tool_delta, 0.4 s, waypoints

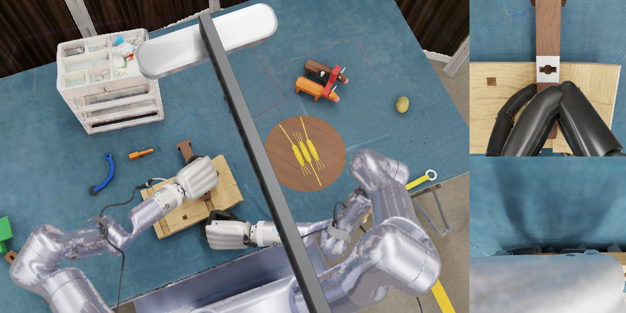R -48 1241 302, -23 81 54, -92 0 -39, 34, tips -14 96 116, -32 120 142, -31 74 86, -43 74 67, -58 71 57. L -94 1215 404, -5 98 17, 91 -2 41, 23, tips 19 96 115, 44 113 140, 34 77 77, 47 83 63, 62 81 51. Camera 1262, 0 94 35, 100 0 0

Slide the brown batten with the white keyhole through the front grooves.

R500500500500500500497t500500500i500500500m500500500 L495500499500500500477i500501500
